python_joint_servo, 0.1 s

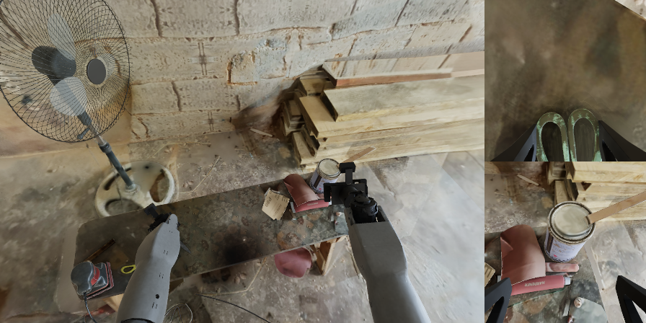R joints 5 -9 1 96 0 -39 -1, 607 -284 254, 79 -8 -60, 2 -99 16, 89. L joints 4 9 0 -63 51 28 -43, 533 382 22, 30 31 -90, 71 -70 -1, 50. Torso joints -415. Base. Camera 161 61 978, 60 0 -80, 0 -100 0
right.servo_j([0.081, -0.158, 0.019, 1.681, -0.002, -0.684, -0.015])
right.gripper.move(0.089)
left.servo_j([0.075, 0.157, 0.008, -1.098, 0.892, 0.489, -0.749])
left.gripper.move(0.050)
torso.move(-0.415)
base.move(0.000, 0.000, 0.000)

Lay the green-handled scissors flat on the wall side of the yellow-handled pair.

left.servo_j([0.065, 0.154, 0.035, -1.160, 0.908, 0.521, -0.792])
left.gripper.move(0.044)
